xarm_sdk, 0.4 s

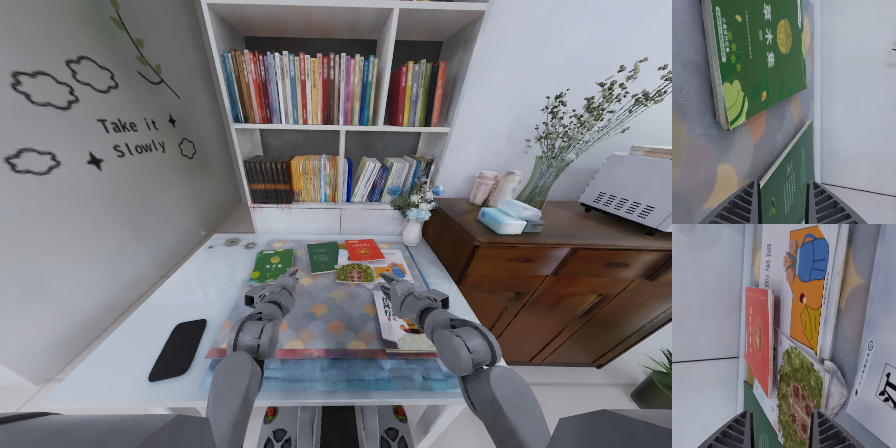R 358 -159 109, 88 19 -44, -43 -9 -90, 38. L 405 161 88, 92 -5 -40, 40 -2 92, 30. Base. Camera -120 24 609, 87 -2 -49, -1 -100 2
right.set_servo_cartesian([358.0, -159.3, 109.2, -116.0, 0.0, -78.0])
right.set_gripper_position(266)
left.set_servo_cartesian([405.1, 160.7, 88.0, 113.5, 0.0, 86.6])
left.set_gripper_position(213)
base.move(0.0, 0.0, 0.0)

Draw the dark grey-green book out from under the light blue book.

right.set_servo_cartesian([391.5, -138.8, 113.5, -116.2, 0.0, -75.7])
right.set_gripper_position(274)
left.set_servo_cartesian([419.7, 126.4, 81.1, 113.5, 0.2, 88.0])
left.set_gripper_position(174)
base.move(0.0, 0.1, 0.0)
